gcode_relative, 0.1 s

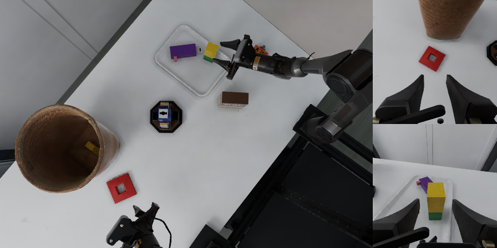R 445 -281 90, 89 25 -37, 27 -96 -1, 61. L 323 324 173, 57 3 -82, 4 -100 -1, 42. Camera 335 44 938, 5 -6 -100, -77 -64 0

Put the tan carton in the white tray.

T1 G91 G1 X-5.3 Y-4.9 Z2.6 A-0.4 B0.2 C0.6 S65.5
T2 G91 G1 X0.0 Y0.0 Z0.0 A0.0 B0.0 C0.0 S42.4
